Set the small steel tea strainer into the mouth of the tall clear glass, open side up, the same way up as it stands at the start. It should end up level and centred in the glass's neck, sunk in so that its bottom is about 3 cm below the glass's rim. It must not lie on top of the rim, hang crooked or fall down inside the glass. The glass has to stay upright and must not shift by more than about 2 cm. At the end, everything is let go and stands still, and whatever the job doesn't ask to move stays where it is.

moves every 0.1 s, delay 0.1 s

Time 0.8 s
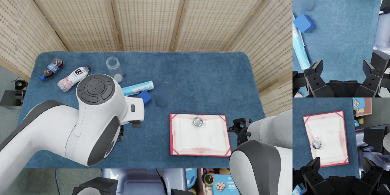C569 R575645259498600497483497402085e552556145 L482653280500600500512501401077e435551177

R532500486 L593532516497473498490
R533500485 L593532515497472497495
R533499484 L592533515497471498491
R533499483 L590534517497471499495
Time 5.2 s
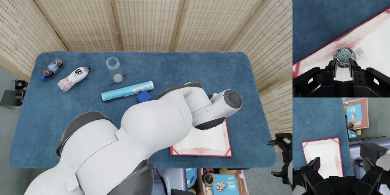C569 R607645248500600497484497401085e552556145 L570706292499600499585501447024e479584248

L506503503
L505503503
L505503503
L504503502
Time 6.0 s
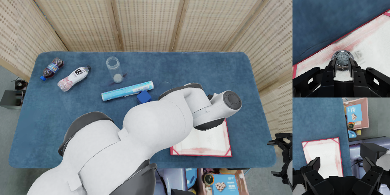C569 R607645248500600497484497401085e552556145 L572707293500600500585500447024e480584248

hold
hold
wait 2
L499499499500500501476
L499498499500500501476
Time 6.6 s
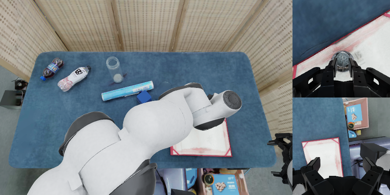C569 R607645248500600497484497401085e552556145 L572707293500600500585500447023e480585248

L499498499500500501478
L499497500500500501493
L496492501
L493487502
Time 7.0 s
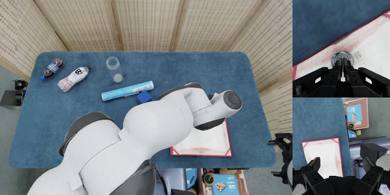C569 R607645248500600497484497401085e552556145 L572707293501600500585500447003e480584248

L484469507
L475451510
L462432515
L452420516
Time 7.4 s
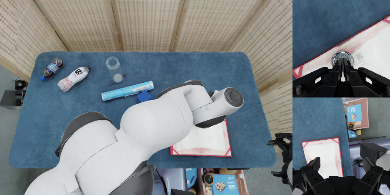C569 R607645248500600497484497401085e552556145 L570699298500600503586502448003e476580246

L441418514496501500497
L435422511495501500497
L429431510495502500497
L426440510496502500497
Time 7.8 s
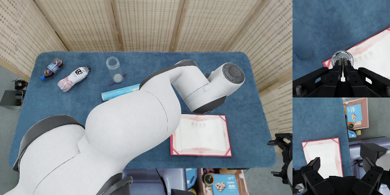C569 R607645248500600497484497401085e552556145 L558678308499600504586502449003e468571242

L424450511496502499497
L423456512496502499497
L420465515495501499497
L419470517495501499497
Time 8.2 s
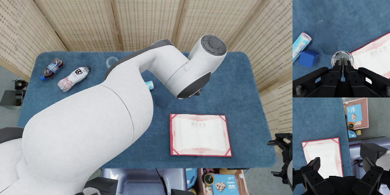C569 R607645248500600497484497401085e552556145 L538662318499600504586503448003e457562236

L418478519496501499497
L418483520496502498497
L419490519496502498497
L419494519496502498497
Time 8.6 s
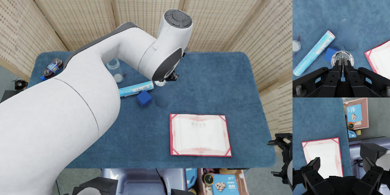C569 R607645248500600497484497401085e552556145 L510654332498600503586504448003e449558233

L421498519496501497497
L423500520496501497497
L428501518496502497497
L434501518496502496497
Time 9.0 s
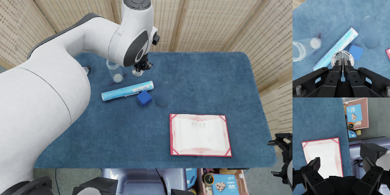C569 R607645248500600497484497401085e552556145 L485654343496600503586505449003e444558234

L450500514496502496497
L464500511497502495497
L480501507497502495497
L491502504496502495497
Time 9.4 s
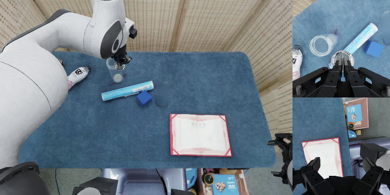C569 R607645248500600497484497401085e552556145 L468654348496600503586505449003e441558236

L499502500496502495497
L503502498496502495497
L505501496496502495497
L505501495496502495497
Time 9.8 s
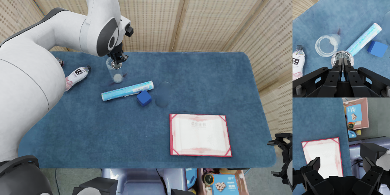C569 R607645248500600497484497401085e552556145 L467654350496600503586505448003e440559237

L505500494497501495497
L505500494497501495497
L503500495497501496497
L501500496498501498497
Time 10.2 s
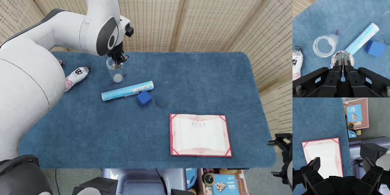C569 R607645248500600497484497401085e552556145 L468654349499600501585501448003e440559237

L501500498
hold
L502500499
hold
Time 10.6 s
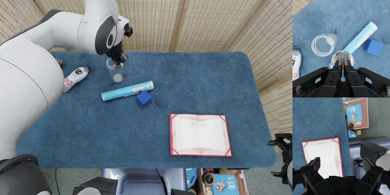C569 R607645248500600497484497401085e552556145 L468654349500600500585500447003e440559237

hold
hold
hold
hold
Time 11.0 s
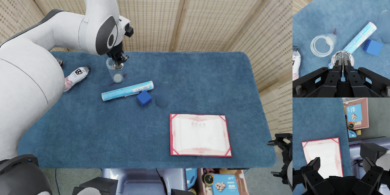C569 R607645248500600497484497401085e552556145 L468654349500600500585500447003e440559237

hold
L497501504
L494501507
L488503517
L483505525
L480507531
L479508533
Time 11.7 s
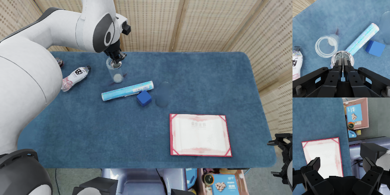C569 R607645248500600497484497401085e552556145 L465654352501600500585499448003e439560239

L482508529
L485506525
L489504519
L491502514
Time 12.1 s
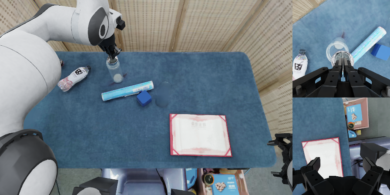C569 R607645248500600497484497401085e552556145 L461657359502600500586498448003e438563245

L494503510
L495506506
L495508505
L495510504
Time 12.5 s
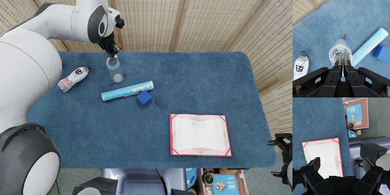C569 R607645248500600497484497401085e552556145 L460658361502600499586498448003e437565247

L495511504
L495512505
L495512505502501502497
L495513505502501502497
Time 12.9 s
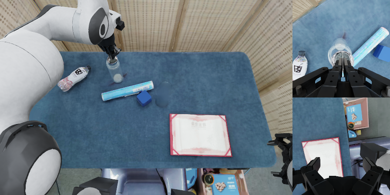C569 R607645248500600497484497401085e552556145 L460660361502600498586497448003e437566248

L495514505502501502497
L496514504502501502497
L496515504503501503497
L496515503503501503497
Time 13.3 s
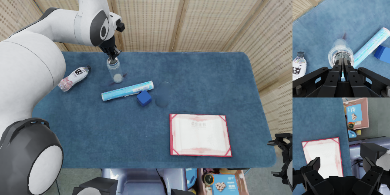C569 R607645248500600497484497401085e552556145 L460663361502600498586497448003e437567249

L496516502502502503497
L496518499502502503497
L496520499502502503497
L496522498501501503497
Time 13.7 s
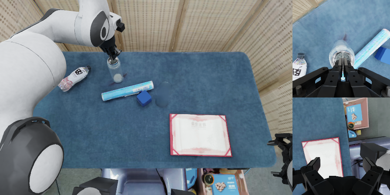C569 R607645248500600497484497401085e552556145 L460664362503600499586497448003e437567250

L496523497501501503497
L496521498501501503497
L496513500502501503497
L496506500503501503497
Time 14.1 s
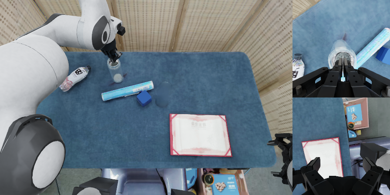C569 R607645248500600497484497401085e552556145 L460669361503600497586496448003e437568251

L496502501503501503497
L496501500503501503497
L496501499502501503497
L497501497501502503497
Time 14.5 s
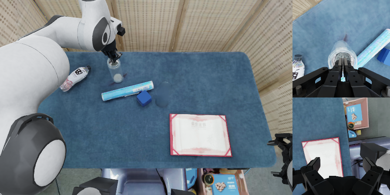C569 R607645248500600497484497401085e552556145 L459670362503600499586497448003e437569251

L498499497501501503497
L499499497
L498499498
L498499498
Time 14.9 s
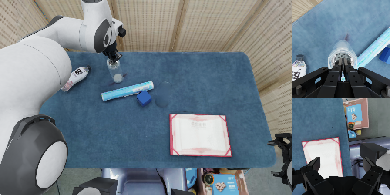C569 R607645248500600497484497401085e552556145 L459670362500600500585500447003e438568251

L499498499
hold
hold
hold
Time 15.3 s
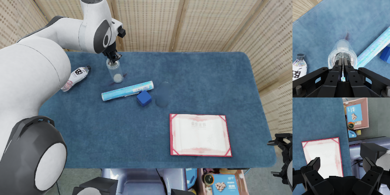C569 R607645248500600497484497401085e552556145 L459670361500600500585500447003e438568250

hold
hold
hold
L501500500500500500514
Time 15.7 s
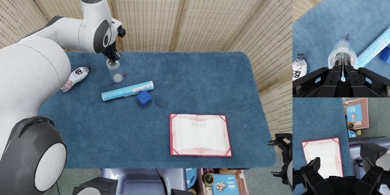C569 R607645248500600497484497401085e552556145 L459670361500600500585500448003e438568250

L501500500500500500513
L501499500500500500512
L500498500
L500494500
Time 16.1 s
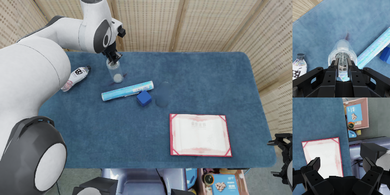C569 R607645248500600497484497401085e552556145 L459669361500600500585500448015e438567250

L500491500
L500484500
L500478500
L500469499
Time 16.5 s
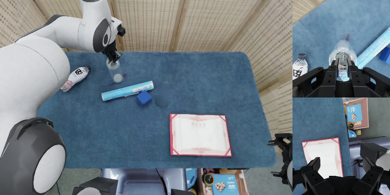C569 R607645248500600497484497401085e552556145 L459667362500600501585501448015e438567249

L501462500
L501456501
L502453502
L503457503
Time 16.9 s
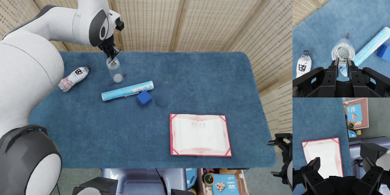C569 R607645248500600497484497401085e552556145 L458655361499600501585502448015e438564246

L504463503
L504474503498501498540
L504482503498501498540
L504491503498501498540
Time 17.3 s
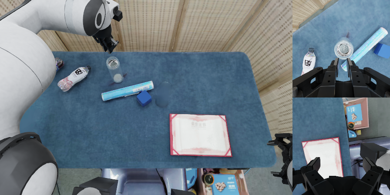C569 R607645248500600497484497401085e552556145 L458646361498600502585503448023e438562243

L504496503498501497530
L505498503498501497519
L505498503498501497507
L505498503498501497500
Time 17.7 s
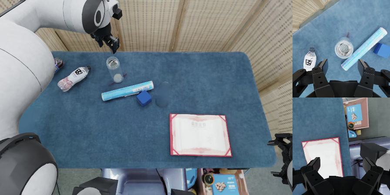C569 R607645248500600497484497401085e552556145 L458645361498600502585503448059e438562243

L505498503498501497500
L505499504498501497500
L505500504499501497500
L504502504
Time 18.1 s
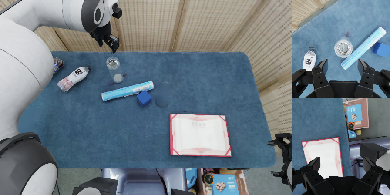C569 R607645248500600497484497401085e552556145 L458644361498600501585502448059e438563243

L503504504
L501503502
hold
hold
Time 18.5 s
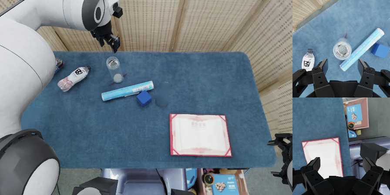C569 R607645248500600497484497401085e552556145 L459645362500600500585500447059e438563245

L499498499
L499498499
L499499499
L499499498
L499499498
L499499498
L499499498
L499499498
L499499498
L499499498
L500499498
L500499498
L500499498
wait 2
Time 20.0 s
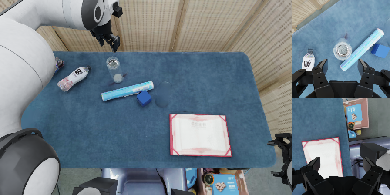C569 R607645248500600497484497401085e552556145 L459644362500600500585500447059e438564245

hold
L500502499
L500502499
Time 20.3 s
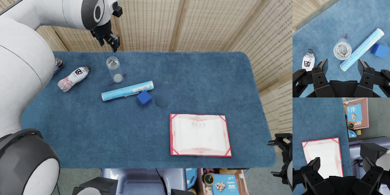C569 R606645248500600497484497401085e552556145 L459644362500600500585500447059e438563245

done
